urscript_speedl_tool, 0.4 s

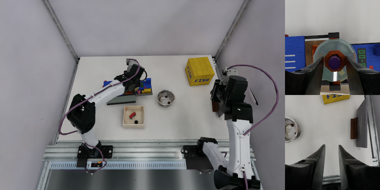R 353 677 415, 10 56 82, 99 0 -13, 23. L -76 801 571, -5 65 76, 100 0 6, 39. Camera 966, -2 86 51, 100 2 0

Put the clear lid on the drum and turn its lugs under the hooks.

speedl(in_tool([0.000, 0.000, 0.000, 0.00, 0.00, 0.00]), a=5) # right
rq_move(184) # right
speedl(in_tool([0.000, -0.001, 0.000, 0.01, 0.00, -0.01]), a=5) # left
rq_move(139) # left
